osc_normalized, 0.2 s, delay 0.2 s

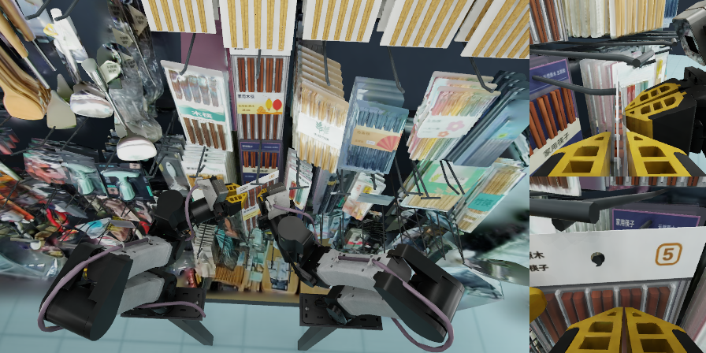R 251 -22 971, 91 41 -10, 41 -91 3, 0. L 237 38 988, 49 -87 0, -87 -49 -1, 9. Camera -170 -27 1713, 54 1 -84, 5 -100 2

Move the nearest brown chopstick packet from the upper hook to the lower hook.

[0.019, 0.004, -0.008, 0.000, 0.002, -0.004, 1.00, 0.013, -0.002, -0.005, -0.005, 0.001, 0.038, 1.00]
